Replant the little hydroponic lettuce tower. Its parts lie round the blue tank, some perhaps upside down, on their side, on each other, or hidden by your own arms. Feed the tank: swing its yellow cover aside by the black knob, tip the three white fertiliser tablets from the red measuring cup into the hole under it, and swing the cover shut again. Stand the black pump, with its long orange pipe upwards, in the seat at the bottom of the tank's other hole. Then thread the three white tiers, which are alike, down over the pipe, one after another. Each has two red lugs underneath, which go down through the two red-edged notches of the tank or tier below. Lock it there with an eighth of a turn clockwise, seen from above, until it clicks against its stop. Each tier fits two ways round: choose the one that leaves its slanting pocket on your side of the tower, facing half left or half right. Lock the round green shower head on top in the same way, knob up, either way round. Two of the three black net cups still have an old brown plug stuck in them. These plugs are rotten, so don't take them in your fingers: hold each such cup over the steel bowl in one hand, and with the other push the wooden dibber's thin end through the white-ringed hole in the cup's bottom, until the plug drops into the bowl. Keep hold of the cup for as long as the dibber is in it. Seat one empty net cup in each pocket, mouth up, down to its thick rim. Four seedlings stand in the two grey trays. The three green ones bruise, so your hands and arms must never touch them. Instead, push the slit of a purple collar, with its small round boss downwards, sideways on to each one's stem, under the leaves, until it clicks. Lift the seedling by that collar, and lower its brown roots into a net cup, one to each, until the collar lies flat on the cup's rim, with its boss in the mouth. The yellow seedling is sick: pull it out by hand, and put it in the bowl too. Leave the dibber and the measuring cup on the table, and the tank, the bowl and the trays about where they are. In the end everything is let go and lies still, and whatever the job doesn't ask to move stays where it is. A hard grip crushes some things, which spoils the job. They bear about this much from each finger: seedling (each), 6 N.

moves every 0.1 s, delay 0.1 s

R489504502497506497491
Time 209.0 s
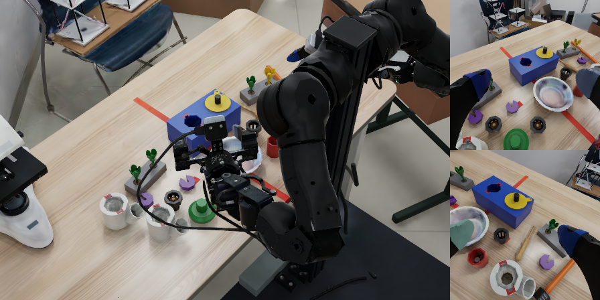C549 R535736520410537525521486597100e624695475 L494721462481518597598497520100e536694373

R478509503493512493491
R469507502492513494484
R468506503493513494489
R470508504493514493484
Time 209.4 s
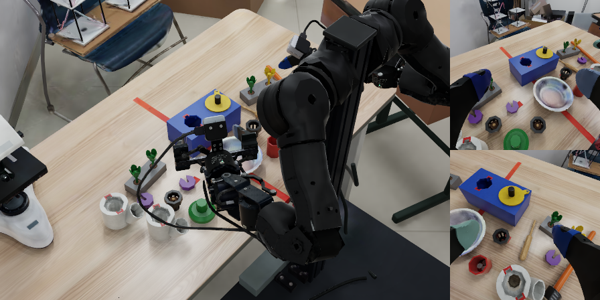C549 R528741522420549534534491594084e617702474 L494721462481518597598497520100e536694373

R470508503493514493490
R470508503492513493484
R470510503492513493489
R470509504493514493484
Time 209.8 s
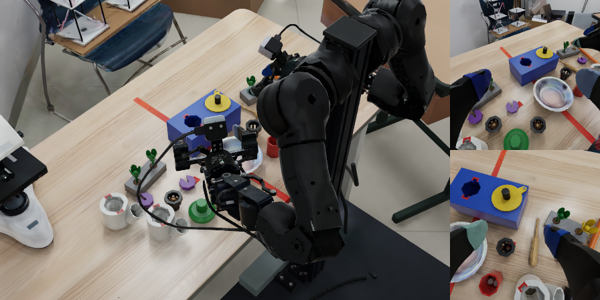C549 R518746523434561543551496586065e602712474 L494721462481518597598497520100e536694373

R471510503492514492490
R481505501495508496494
R483504501495507496489e479502514
R486508502495509494490e478501518
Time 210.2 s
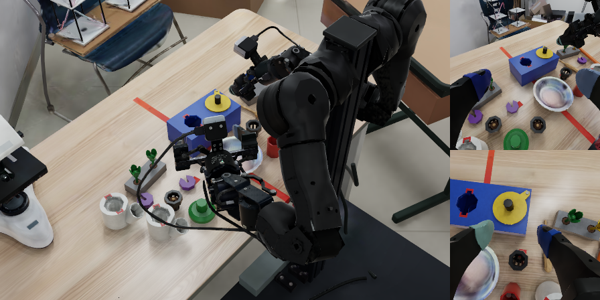C549 R510750523446571546564498577050e586716476 L494721462481518597598497520100e536694373

R482505503496508495494
R490504502498504497500
R491503500498504498490
R493504501497505497490
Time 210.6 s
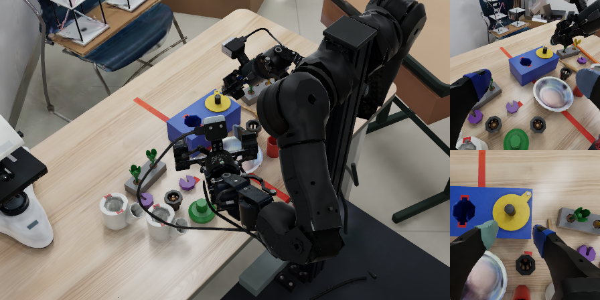C549 R506752524455576547570497571040e578716480 L494721462481518597598497520100e536694373

R490503500497504497494e487498510
R492502501498504498500e490498511
R493502501498503498500
R495503501498504497500
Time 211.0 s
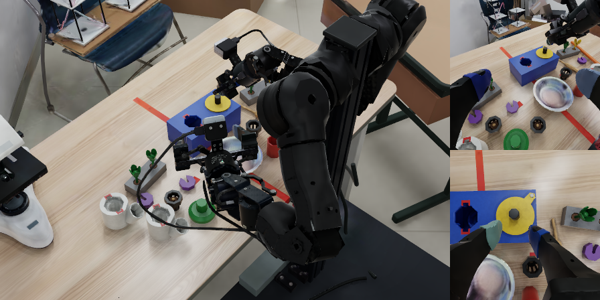C549 R502753524460579547574498567033e573715483 L494721462481518597598497520100e536694373

R494503501498504497500
R495502499499502499500
R498501500
hold
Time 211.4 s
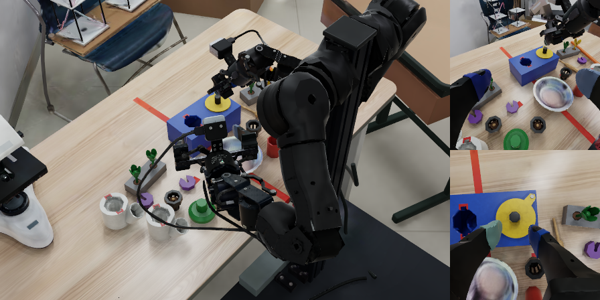C549 R501754525464581547576497565033e570714483 L494721462481518597598497520100e536694373

hold
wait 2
R496507502
R494513504
R494514503499501500500
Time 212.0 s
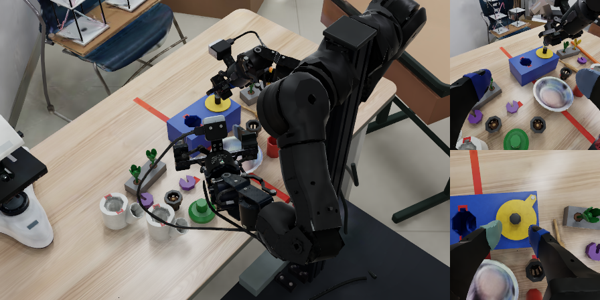C549 R500756525464580547576497565033e569714483 L494721462481518597598497520100e536694373

R496512504499501500494
R497510503499500500494
R499509503
R498507503
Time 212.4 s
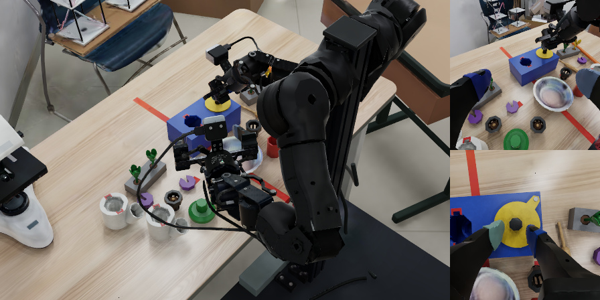C549 R498760526464581547577497564027e567714483 L494721462481518597598497520100e536694373

R498504502
R498504502500501500492e500499507
R498506502500500500492e500499507
R499506503501499499495
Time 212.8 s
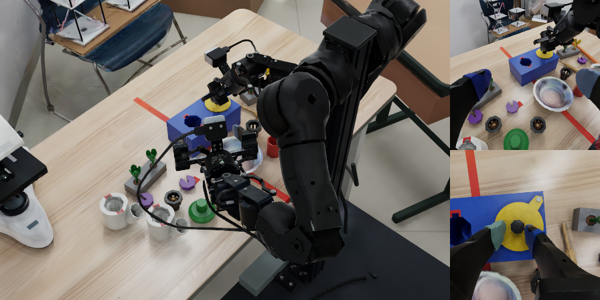C549 R497763526464581546577498564022e567714484 L494721462481518597598497520100e536694373

R500504501
hold
hold
hold
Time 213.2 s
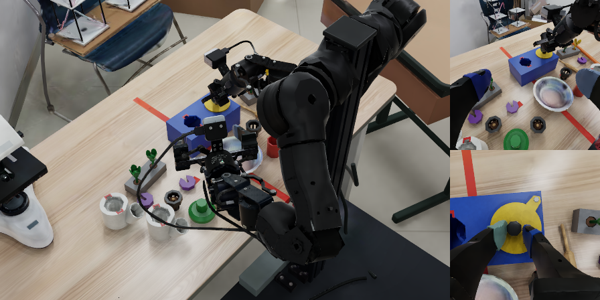C549 R497764527464581547577497564019e567713485 L494721462481518597598497520100e536694373

R505500501500496500500
R510501500500492500500
R514501503500490500500
R514501504500489499500
R514500506500489499500
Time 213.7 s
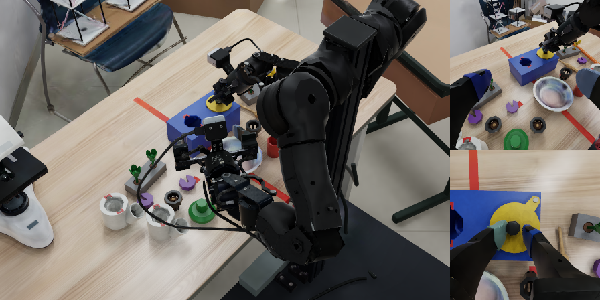C549 R499764527458581542568498573019e571714487 L494721462481518597598497520100e536694373

R514500507500489499500
R513500510501490500500e518497516
R512499511501490500500e517496516
R511499513502489499500
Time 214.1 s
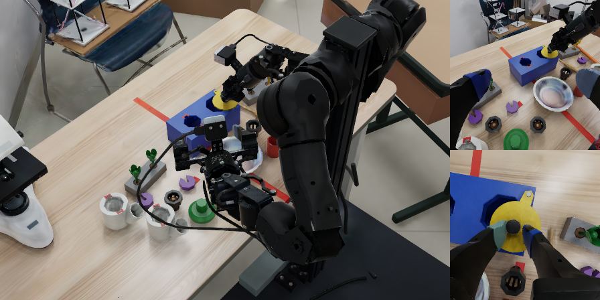C549 R503764530452581533556499583019e578713492 L494721462481518597598497520100e536694373

R508499512501489500500
R507499514501489500500
R507499515501490500500
R505499511501495500500
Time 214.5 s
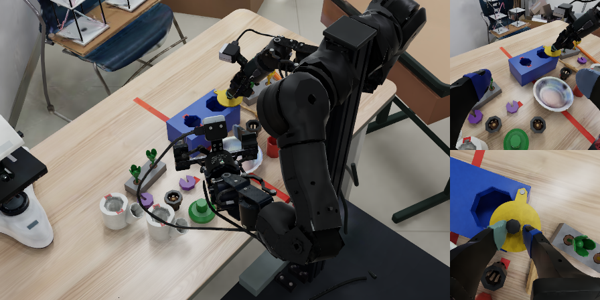C549 R506764533446581525541499591019e582712497 L494721462481518597598497520100e536694373

R504499510501496500500
R502499509501494500500
R503499509501495499500
R502499508501495499500
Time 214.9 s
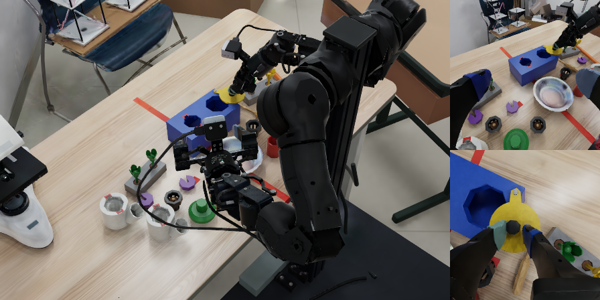C549 R507764536445581521533498594019e583710500 L494721462481518597598497520100e536694373

R501500507500494500500
R501500509501494500500
R502500509501494499500
R501500506501496499500
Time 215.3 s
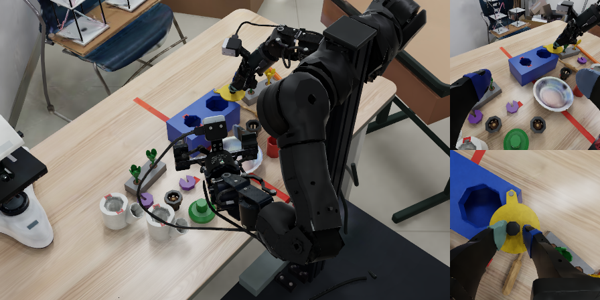C549 R507763538443580516524498597019e582709503 L494721462481518597598497520100e536694373

R501500505
R501500502
R501500502
R501500502
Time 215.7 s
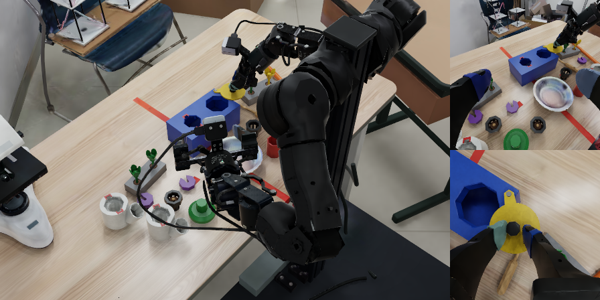C549 R507763539443581515522498598019e582708504 L494721462481518597598497520100e536694373

R501500502
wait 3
R501500500500500500511
R501500500500500500511
R500500499500500500507
hold
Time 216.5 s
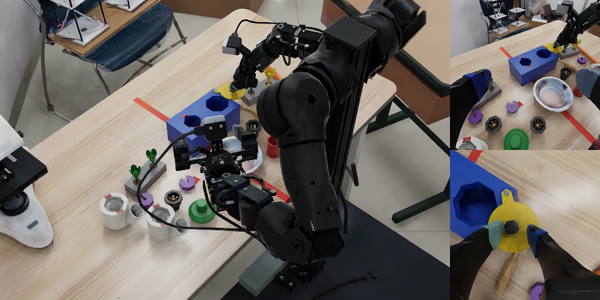C549 R507763540443581515522497597029e582708504 L494721462481518597598497520100e536694373

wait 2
R504492499
R507483498499501500500
R511474499
R512470498
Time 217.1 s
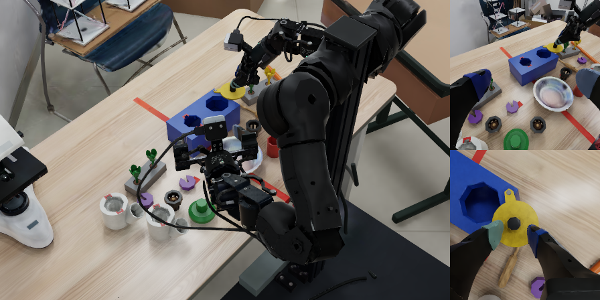C549 R509759539443581515523498597030e584708504 L494721462481518597598497520100e536694373

R508480499
R503493500
hold
hold
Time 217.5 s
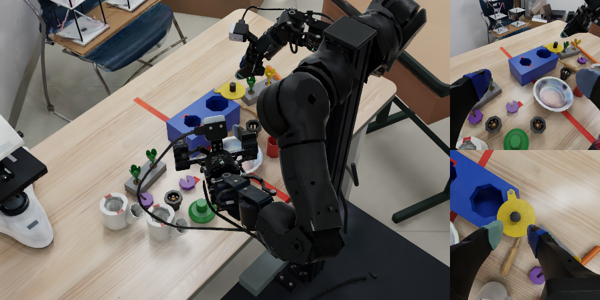C549 R511753539443580515523498597030e588707504 L494721462481518597598497520100e536694373

hold
R509503487499498496507
R517505474499496492507
R519506467499494490500
R519505466499493490507
R520504467499494490506
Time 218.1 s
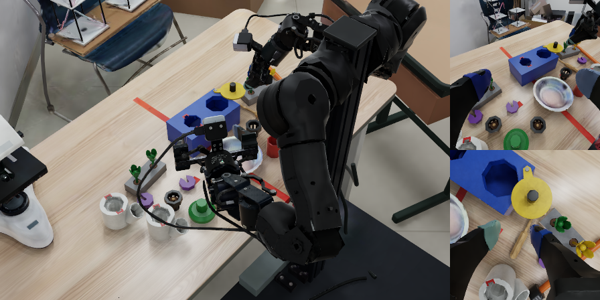C549 R518755530451587511517497598038e591707503 L494721462481518597598497520100e536694373

R520504469500494491500
R519505468500494491507
R520505467499494490507
R519505467498494491500
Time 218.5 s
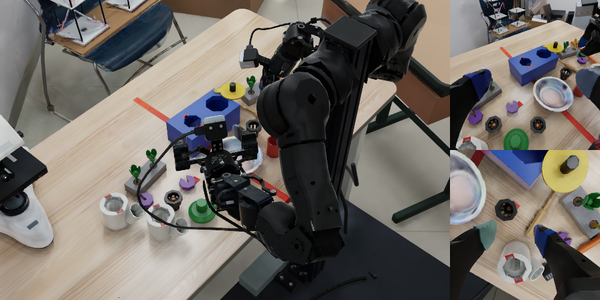C549 R526756517463593507510496599046e596708500 L494721462481518597598497520100e536694373

R518504468499494491509
R517504470499495491508
R514504472499495493505
R511503478499496495500
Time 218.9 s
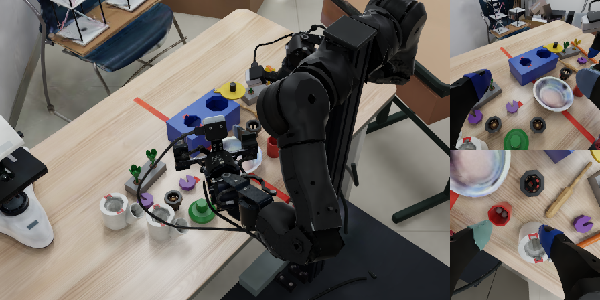C549 R534758506475597504502496600056e598708498 L494721462481518597598497520100e536694373

R506508485499498497500
R501511492e500498504
R500512494499499499500e499497506
R501511498
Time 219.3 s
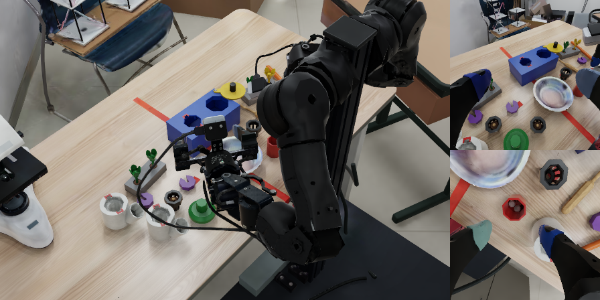C549 R537761500479598502499498600057e599708497 L494721462481518597598497520100e536694373

R499508500
R500508499
R500508498500499499500
R500508497
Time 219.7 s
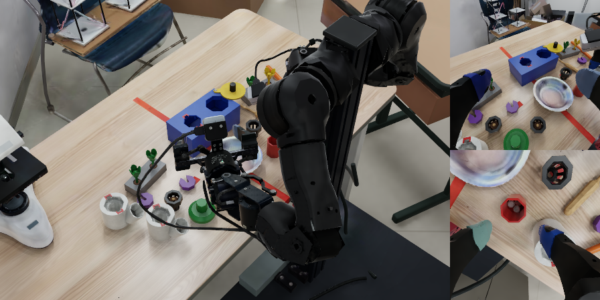C549 R537764501480598503499497600057e599708498 L494721462481518597598497520100e536694373

R499506497
R499503498
hold
hold
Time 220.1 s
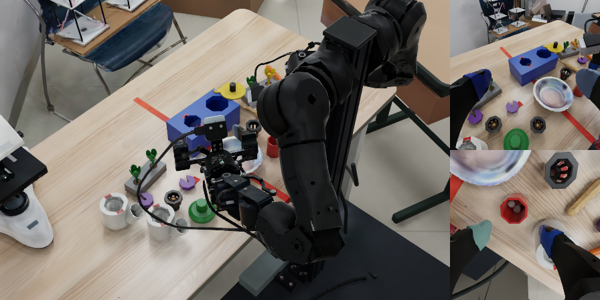C549 R537766500481598503498497600057e598708497 L494721462481518597598497520100e536694373

hold
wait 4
R498509500
R496517499
R497518498
